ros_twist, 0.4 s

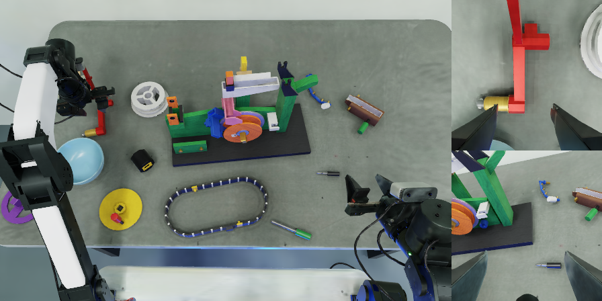R 239 -268 203, 86 24 -45, 13 -95 -27, 69. L 470 383 85, 13 -4 -99, 20 -98 7, 50. Camera -2 7 851, 43 2 -90, 2 -100 -1

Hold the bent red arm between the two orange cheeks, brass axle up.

right_twist: {linear: {x: 0.000, y: 0.000, z: 0.000}, angular: {x: 0.00, y: 0.00, z: 0.00}}
right_gripper: {position: 0.070}
left_twist: {linear: {x: 0.007, y: 0.006, z: -0.027}, angular: {x: -0.02, y: 0.01, z: -0.01}}
left_gripper: {position: 0.050}
